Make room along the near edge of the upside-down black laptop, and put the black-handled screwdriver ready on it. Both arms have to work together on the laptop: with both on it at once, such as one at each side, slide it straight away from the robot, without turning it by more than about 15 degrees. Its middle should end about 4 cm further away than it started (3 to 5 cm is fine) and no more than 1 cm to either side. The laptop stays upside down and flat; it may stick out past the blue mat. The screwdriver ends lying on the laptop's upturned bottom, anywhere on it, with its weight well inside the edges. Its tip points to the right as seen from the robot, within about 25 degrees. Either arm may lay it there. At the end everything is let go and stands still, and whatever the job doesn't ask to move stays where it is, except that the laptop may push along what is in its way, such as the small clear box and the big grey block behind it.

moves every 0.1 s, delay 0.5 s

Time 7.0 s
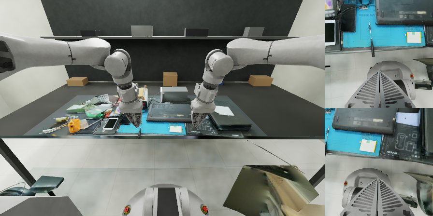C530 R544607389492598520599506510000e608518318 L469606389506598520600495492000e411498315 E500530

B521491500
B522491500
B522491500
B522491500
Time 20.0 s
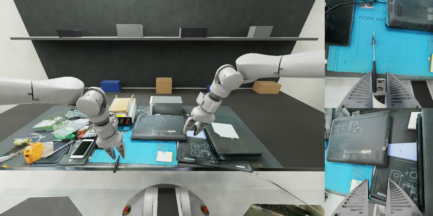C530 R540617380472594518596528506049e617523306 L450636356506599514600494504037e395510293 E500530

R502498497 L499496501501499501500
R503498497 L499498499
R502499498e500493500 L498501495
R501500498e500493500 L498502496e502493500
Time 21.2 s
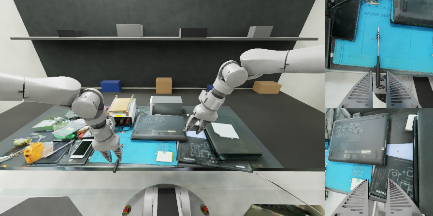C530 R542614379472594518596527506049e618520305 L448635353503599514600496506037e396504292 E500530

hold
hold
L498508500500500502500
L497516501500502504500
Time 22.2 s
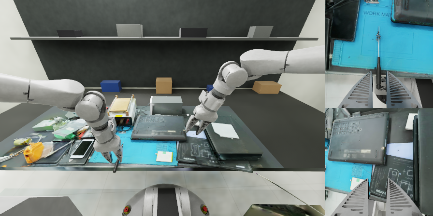C530 R542615379472594518596527506049e619520305 L448640353500599514600499505037e398504295 E500530

L500500501500500500495
L500499501500500500495e504496502
L501499500500500500492e503496502
L501498502500500500492
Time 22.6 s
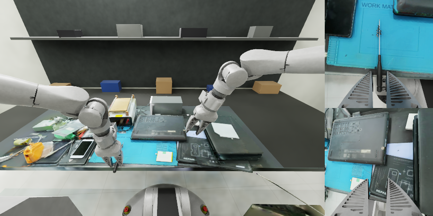C530 R542615379472594518596527506049e619520305 L448644353500599514600500505037e400504298 E500530

L501499500500500500492
L500500499499500500492
L501500498499500500492
L500500500500500500492
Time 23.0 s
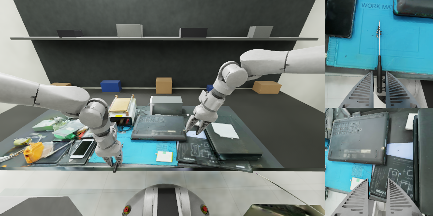C530 R542615379472594518596527506049e619520305 L447644353499599514600500505030e401503299 E500530

L500500500500500500494
L499500500500500500495
L499500500500500500495
L500493502500502500506
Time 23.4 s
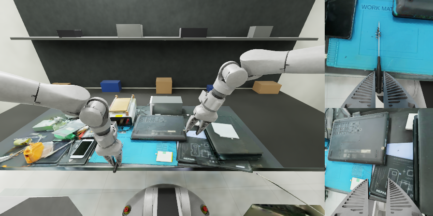C530 R542615379472594518596527506049e619520305 L448644353500599514600500505015e401503299 E500530

L501486504500505500500
L502476506501507500500
L503469509501509500500
L503472509501508500500e505479497
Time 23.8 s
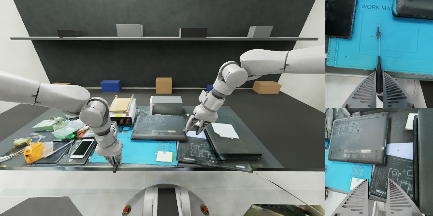C530 R542615379472594518596527506049e619520305 L448644353500599514600500505014e401502299 E500530

L502479508501506500500e507481499
L501487505500503500500
L500494502
hold
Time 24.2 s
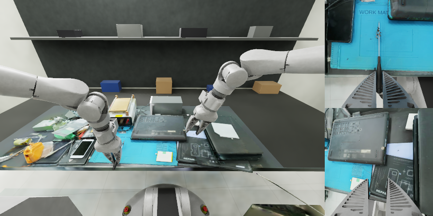C530 R542615379472594518596527506049e619520305 L448636354501599513600500496014e402498298 E500530

hold
hold
L503500503500503500500
L505500507501506500500
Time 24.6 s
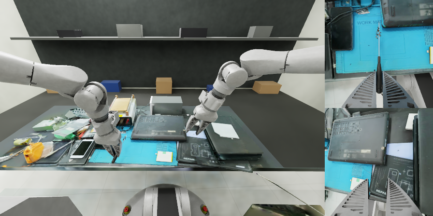C530 R542615379472594518596527506049e619520305 L448631356501599514600500491014e403493297 E500530

L508499515502511501500
L510500518501514502500
L512500522501517502500
L513500524501520502500
L514500524501520502500
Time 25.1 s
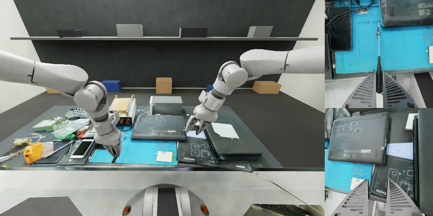C530 R542615379472594518596527506049e619520305 L450631357502599514599500487014e405493299 E500530

L515501523502520503500
L515501523502520503500
L515501523501520502500
L515500524501519502500
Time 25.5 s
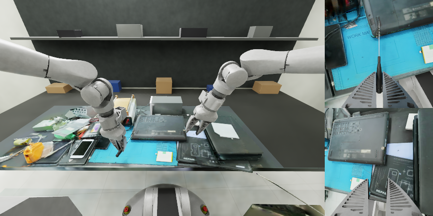C530 R542615379472594518596527506049e619520305 L454630367504599516594502465014e411492304 E500530

L515500524501519502500
L516500525502520502500e519507511
L517500525502520502500e519507510
L516502522501519502500
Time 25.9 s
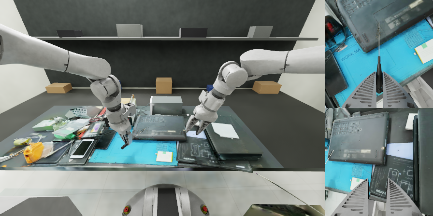C530 R542615379472594518596527506049e619520305 L460629377506598517580505440014e420492310 E500530

L518500525502519501500
L517500526502520501500
L517500526502520502500
L518500526502520502500
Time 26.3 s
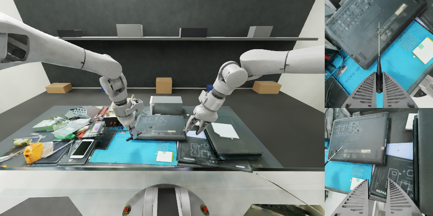C530 R542615379472594518596527506049e619520305 L465628387508598517560509421014e428493315 E500530

L519500526502520501500
L517502524502519501500
L514503520502517501500
L510504513501511501500
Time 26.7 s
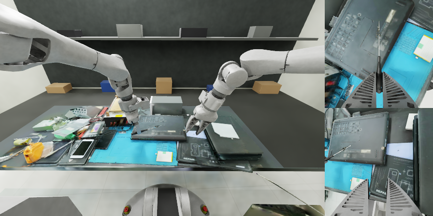C530 R542615379472594518596527506049e619520305 L471628397511598517537512408014e437496318 E500530

L506509508500507501500
L504513505500505501500
L504514503500505501500
L503511502500504501500
